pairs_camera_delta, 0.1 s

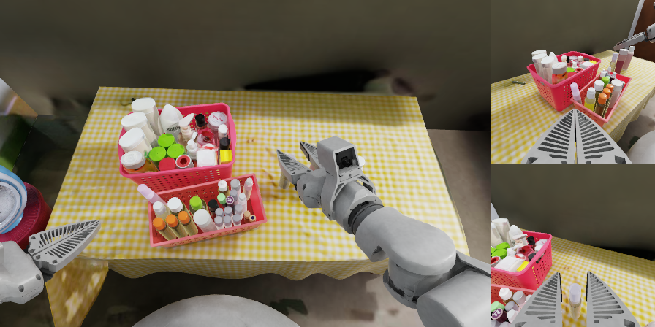R 101 -26 626, -30 -43 85, 93 -32 17, 47. L -299 125 568, 53 -33 78, 78 54 -31, 0. Base. Camera 716, -1 -48 -88

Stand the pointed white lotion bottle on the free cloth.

R: position x=-22 y=-21 z=-22 rotation rx=-0.2 ry=-0.9 rz=-2.7 grip=+2 | L: position x=+0 y=+0 z=+0 | base forward=+0 left=+0 turn_left=-0.1
